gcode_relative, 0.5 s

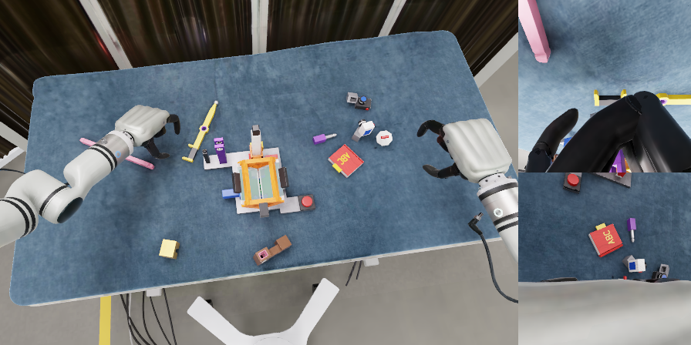R 369 -348 171, 30 50 -82, 92 7 38, 56, tips -21 89 119, -35 134 137, -30 86 77, -42 86 60, -61 81 54. L 517 168 53, -20 -47 -86, 89 -45 3, 55, tips 13 87 121, 34 132 144, 31 83 84, 45 84 67, 61 81 58. Camera 147 10 760, 35 -5 -93, -14 -99 0

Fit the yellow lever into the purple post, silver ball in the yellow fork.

T1 G91 G1 X1.3 Y-8.9 Z5.3 A-1.7 B-0.6 C0.2 S62.9
T2 G91 G1 X4.8 Y-9.0 Z-7.7 A0.3 B0.7 C0.0 S61.7
